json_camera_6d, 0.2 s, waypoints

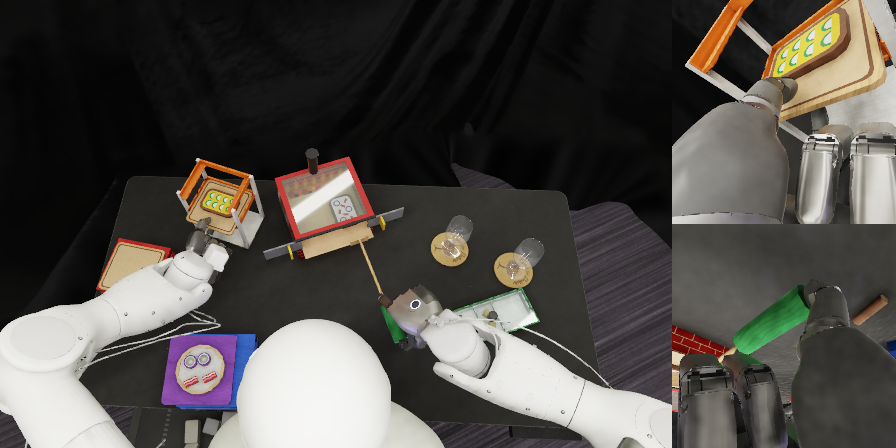R 134 206 1055, -1 33 94, 33 89 -31, 80, tips -59 -53 202, -59 -148 199, -28 -76 99, -8 -78 93, 10 -84 81. L -297 1 1180, 22 -83 51, 4 53 85, 25, tips -43 82 198, -41 115 198, -19 77 101, 2 79 94, 20 86 84. Camera 1165, -1 -46 -89
{"right": {"position": [0.134, 0.206, 1.055], "rotation": [0.943, -0.310, 0.122, 0.333, 0.891, -0.310], "gripper": 0.080, "thumb": [-0.059, -0.053, 0.202], "index": [-0.059, -0.148, 0.199], "middle": [-0.028, -0.076, 0.099], "ring": [-0.008, -0.078, 0.093], "little": [0.010, -0.084, 0.081]}, "left": {"position": [-0.297, 0.001, 1.180], "rotation": [0.974, 0.169, -0.151, 0.040, 0.527, 0.849], "gripper": 0.025, "thumb": [-0.043, 0.082, 0.198], "index": [-0.041, 0.115, 0.198], "middle": [-0.019, 0.077, 0.101], "ring": [0.002, 0.079, 0.094], "little": [0.020, 0.086, 0.084]}}

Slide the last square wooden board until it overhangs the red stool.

{"right": {"position": [0.134, 0.206, 1.056], "rotation": [0.943, -0.309, 0.122, 0.331, 0.891, -0.310], "gripper": 0.036, "thumb": [-0.060, -0.052, 0.202], "index": [-0.059, -0.148, 0.199], "middle": [-0.028, -0.076, 0.099], "ring": [-0.008, -0.078, 0.092], "little": [0.010, -0.084, 0.081]}, "left": {"position": [-0.308, 0.023, 1.169], "rotation": [0.974, 0.172, -0.145, 0.032, 0.533, 0.845], "gripper": 0.028, "thumb": [-0.043, 0.082, 0.198], "index": [-0.041, 0.115, 0.198], "middle": [-0.019, 0.077, 0.101], "ring": [0.002, 0.079, 0.094], "little": [0.020, 0.086, 0.084]}}
